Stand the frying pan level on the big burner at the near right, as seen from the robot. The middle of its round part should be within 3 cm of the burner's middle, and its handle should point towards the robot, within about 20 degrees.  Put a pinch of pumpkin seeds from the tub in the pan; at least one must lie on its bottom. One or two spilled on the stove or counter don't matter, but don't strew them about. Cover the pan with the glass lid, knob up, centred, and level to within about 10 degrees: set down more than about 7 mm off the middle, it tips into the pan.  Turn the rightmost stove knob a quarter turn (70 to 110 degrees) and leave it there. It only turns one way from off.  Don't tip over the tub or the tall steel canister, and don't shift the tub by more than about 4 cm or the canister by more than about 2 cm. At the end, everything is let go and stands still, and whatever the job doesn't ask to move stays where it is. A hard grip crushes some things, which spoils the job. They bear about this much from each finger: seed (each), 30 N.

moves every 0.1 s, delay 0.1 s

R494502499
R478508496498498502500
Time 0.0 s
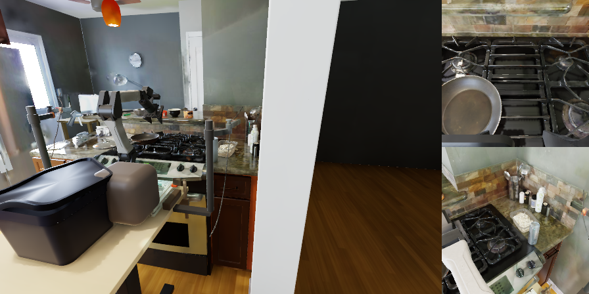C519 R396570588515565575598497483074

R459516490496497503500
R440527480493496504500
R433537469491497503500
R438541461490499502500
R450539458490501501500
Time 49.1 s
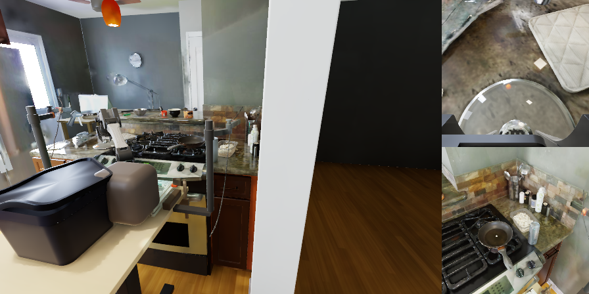C519 R280615629457573553577499564051

R499499501501500501460
R500500501500500500462
R500500500500500500464
R500500500500500500464
R500500500500500500464
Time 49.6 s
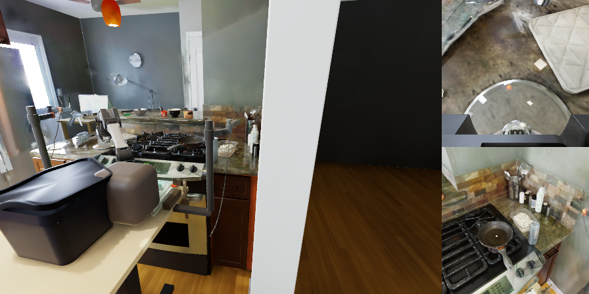C519 R280615629456573553577499564037

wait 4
R500486500502500501490
R500473501504500503490
R504458495503500502490
R507443490
R510429487502500501490
R511417485502500502490
R507427491504500503490
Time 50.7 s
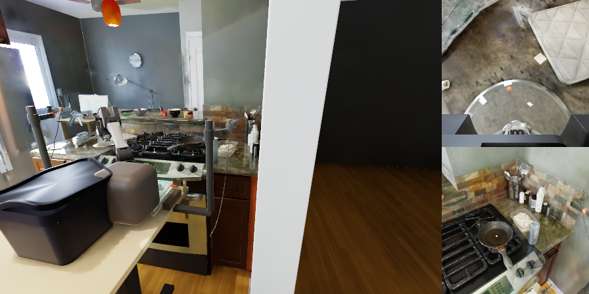C519 R283609625459576550577499564037

R504444495505500504490
R502464497504500503490
R501479499503500502490
R500484501
R499483502503500502490
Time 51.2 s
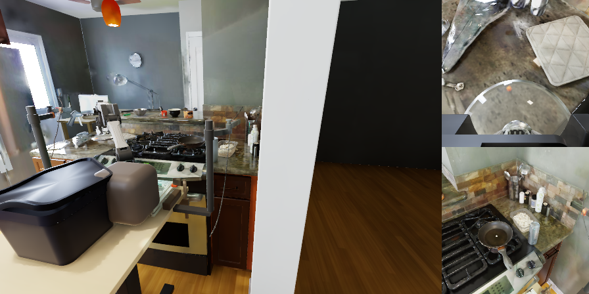C519 R285597623458575551577499564037

R498482503503500503490
R498482503504500503490
R497485504504500503490
R498489503503500502490
R498493503
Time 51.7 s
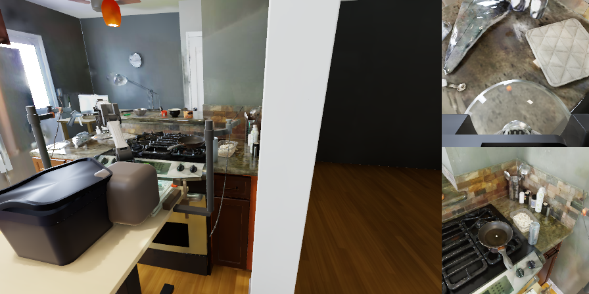C519 R285594623458575551577499564037

R498495503
R498496503
R498496503
R498496502
R499497501
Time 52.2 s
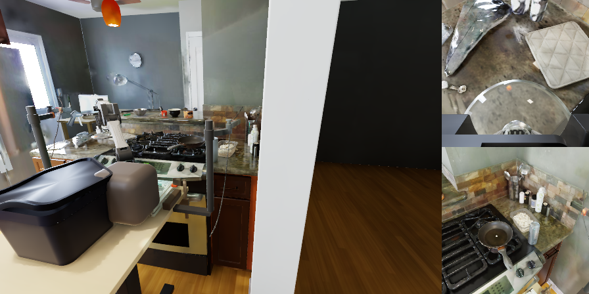C519 R285594623457574552577499564037

hold
hold
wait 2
R505501502499501500490
R519499510499504500490
R541496522500509500490
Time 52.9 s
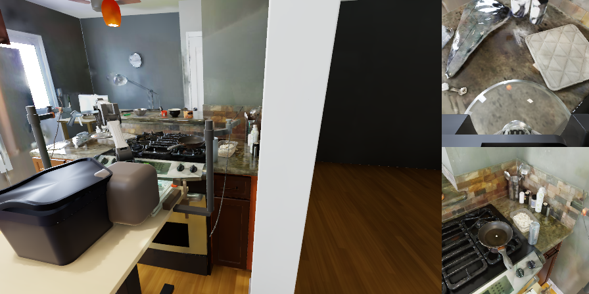C519 R284593624457573553577499564037

R569492534500515500490
R598491542499520500490
R620491543499524499490
R636493538498527499490
R646496526497529499490
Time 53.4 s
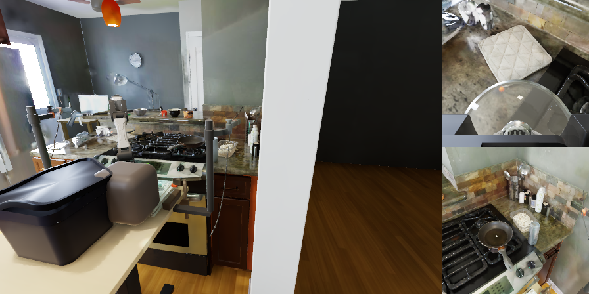C519 R317586638470571563590499544037

R653498511497530499490
R601504501497520499490
R603504490497521500490
R610504480497522500490
R628505463496526502490
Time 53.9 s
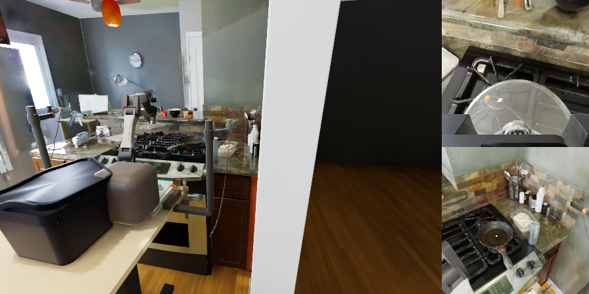C519 R374580643497571571600498506037

R600506470496521501490
R605505461497524501490
R597506451498523501490
R595511435497524503490
R597511425496526503490
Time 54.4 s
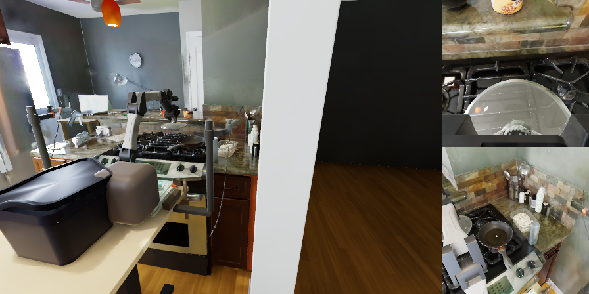C519 R420576626522570568596498472037

R591510425497526502490
R571510432498522502490
R549513443498517502490
R529515459498511503490
R516517475497506504490
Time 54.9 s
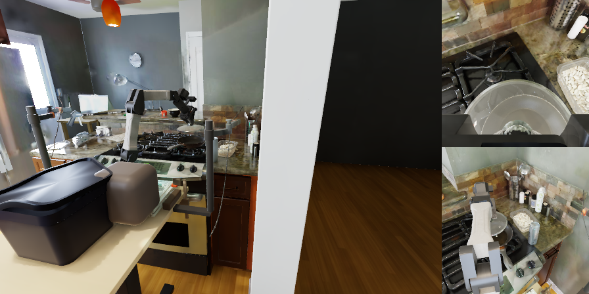C519 R455574595544570556580498439037

R506518490497503504490
R500519498497500504490
R497519500497499504490
R497519500497499504490
R497519501497499504490
R497519501497499504490
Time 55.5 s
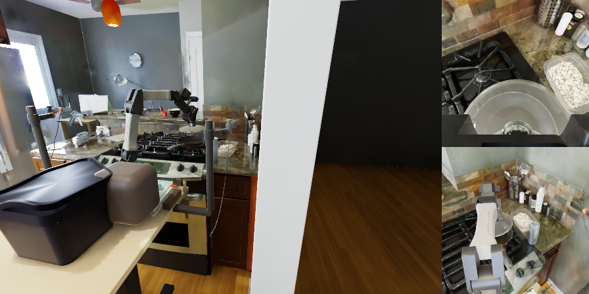C519 R458574591547570554577498436037

R497517500498499504490
R498514501498499503490
R499511502
R500507503
R501506502
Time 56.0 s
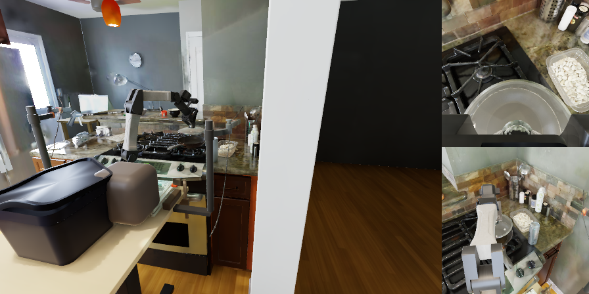C519 R457576590545572553577499436037

R501506501
R501506501
R501504501
hold
hold
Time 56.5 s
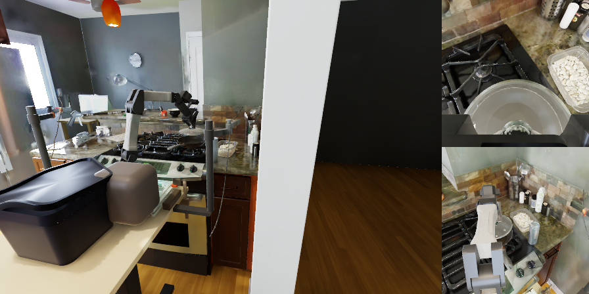C519 R457578591544573552577499437037

hold
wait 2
R499514501
R497528502
R495535502
R494531501
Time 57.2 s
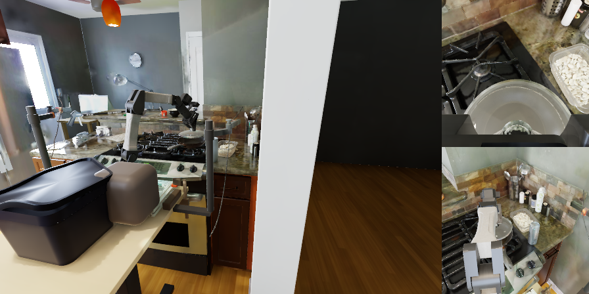C519 R457585591543574552577499437037

R498519504503501498490
R502505507505501496490
R502500505504501497490
hold
R497501499
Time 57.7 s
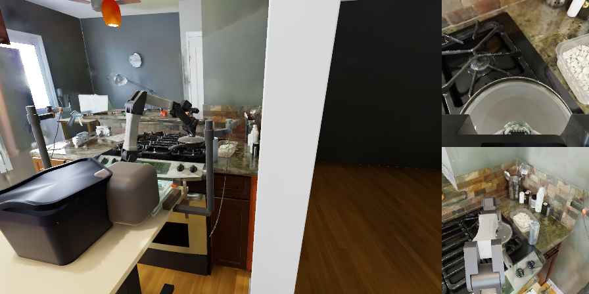C519 R457593592544573553578499437037

R496502498
R496502498
R496502498
R496501497
R496502497498500501522
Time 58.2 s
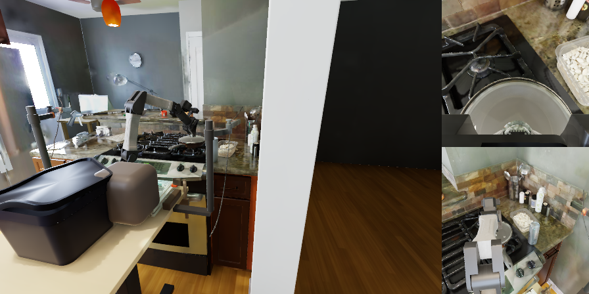C519 R457592592545571554577499437037

R496502497498500501522
R496502497498500501522
R496502496
R499504494
R499505494498501502500
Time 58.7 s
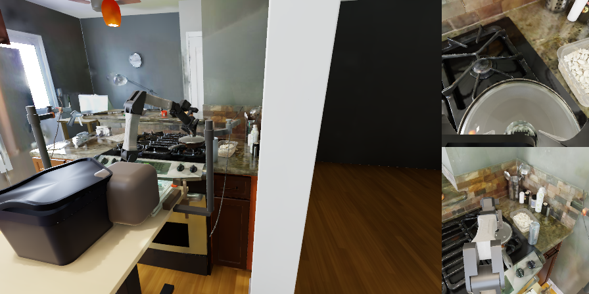C519 R456591593545571555578499437059

R499506494497501502500
R496496491498501502500
R493485489
R491472487
R490461487
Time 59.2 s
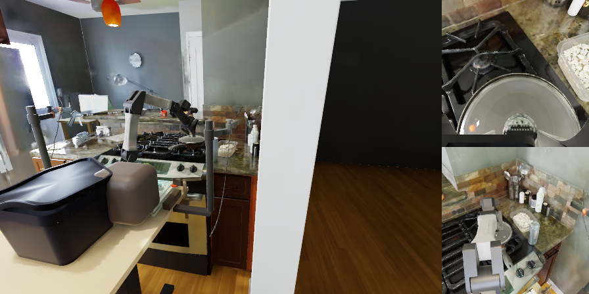C519 R455592591544573553578499437059

R489450487501500499495
R488445486501500499495
R491460489
R495479492
R497497495
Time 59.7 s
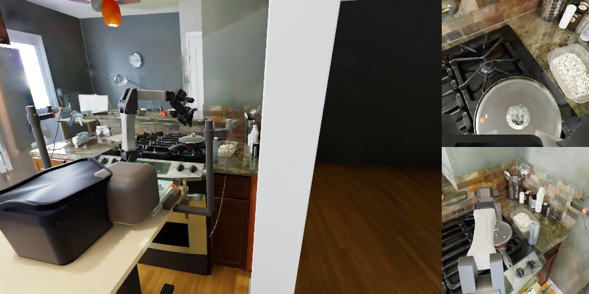C519 R451574586545571554577499437053

R499505497497500502500
R501503500
R502502501
R503501502
R503500503
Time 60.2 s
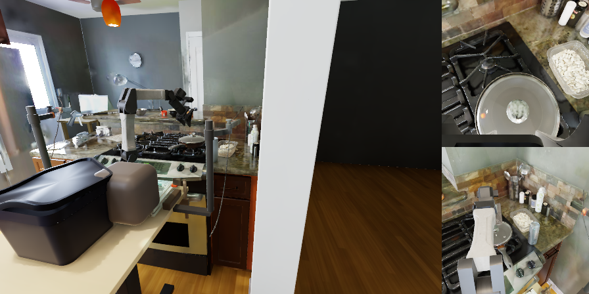C519 R450574585544573553577499437053

R503501503
R502502502
R501502501
hold
hold
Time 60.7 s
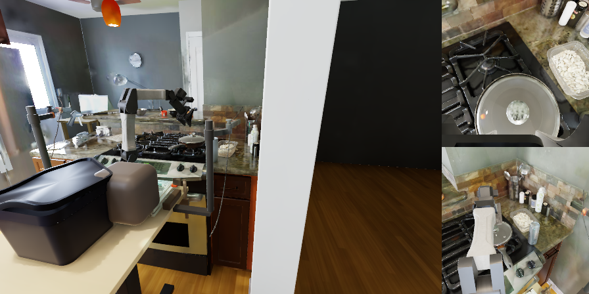C519 R450574585544573553577499437053

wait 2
R501500500501501501500
R502503497501503503500
R504506493502507506500
R507511487503513510500
R509516480504519514500
R508522475505523518500
R506527472506527522500
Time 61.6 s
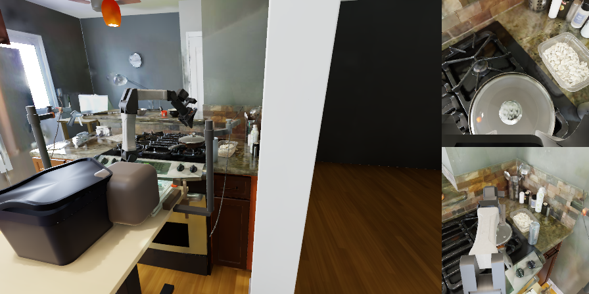C519 R454575581546574549568506427053

R504533468506531526500
R502536466507535529500
R501536464509539530500
R500535463510542531500
R499533462511545532500
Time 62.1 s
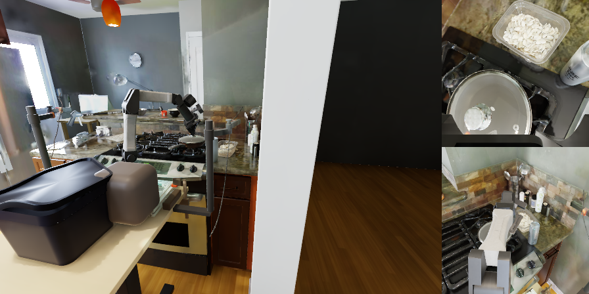C519 R461584567545582536527526407053

R499532462512547531500
R498531462512549531500
R496530462513551531500
R497527463513552530500
R496526464512552529500
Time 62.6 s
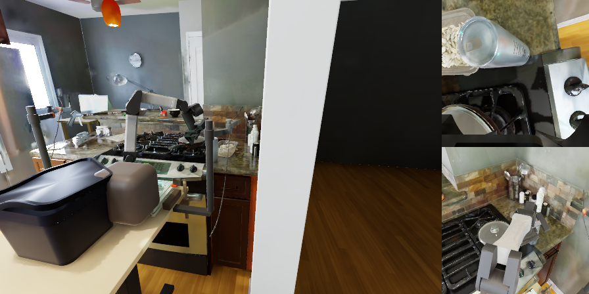C519 R465595549534591523460536416053

R495524465512551528500
R494523466511550526500
R493522467510548525500
R493520470510546523500
R492518473509543521500
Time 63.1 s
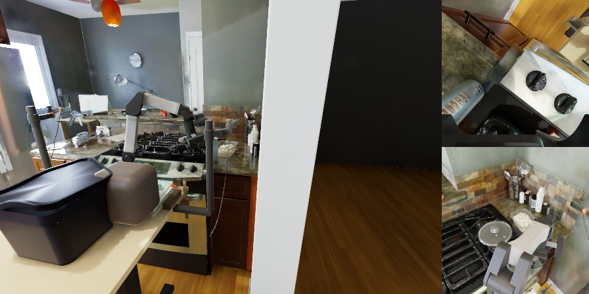C519 R466602532520597515411525463053

R491517476508539519500
R491515479507534517500
R491513483506528515500
R491511488506522513500
R491509494505516510500
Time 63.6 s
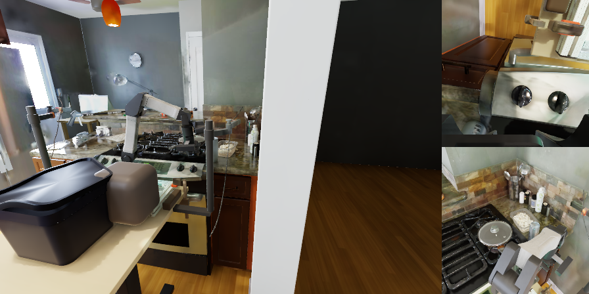C519 R465607521510598515401509506053

R491507499504510507500
R491506502503506505500
R492505502503504504500
R492505502503503504500
R492504502503502504500
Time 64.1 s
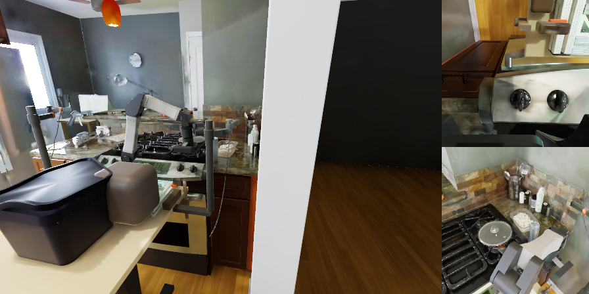C519 R464608520507599515401504516053

R494503502502501503500
R496501501
hold
hold
hold
